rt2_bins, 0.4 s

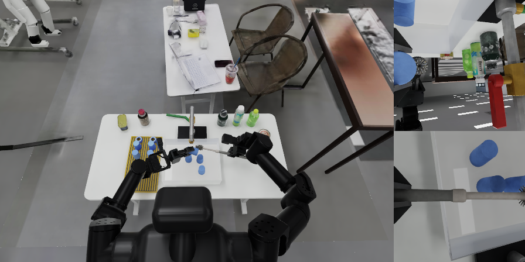R 492 -242 113, 5 35 -94, 99 -13 1, 15. L 491 -14 154, 41 -90 -14, -3 -17 98, 37. Camera -7 -29 1252, 49 -1 -87, -1 -100 1

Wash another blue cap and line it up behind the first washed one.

0 102 113 123 129 129 120 255 129 129 128 128 128 129 202
